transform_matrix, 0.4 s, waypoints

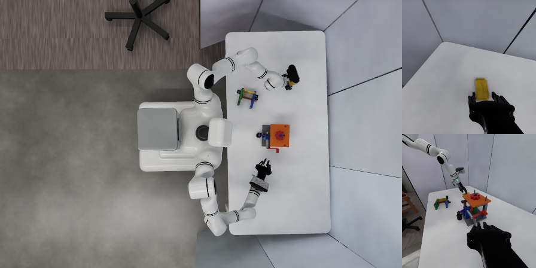R 345 -151 101, 42 77 -47, 88 -48 0, 12. L 493 301 35, 47 16 -87, 32 -95 0, 51. Camera -17 -50 2007, 0 3 -100, 100 -2 0
right matrix: 0.227 0.878 0.421 0.345 0.416 -0.479 0.773 -0.151 0.880 0.000 -0.474 0.101; gripper: 0.012
left matrix: 0.823 0.324 0.466 0.493 0.281 -0.946 0.162 0.301 0.493 -0.002 -0.870 0.035; gripper: 0.051

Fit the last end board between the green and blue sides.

right matrix: 0.227 0.878 0.421 0.345 0.417 -0.479 0.773 -0.152 0.880 0.000 -0.475 0.101
left matrix: 0.824 0.320 0.467 0.498 0.277 -0.947 0.160 0.300 0.494 -0.003 -0.870 0.016; gripper: 0.055
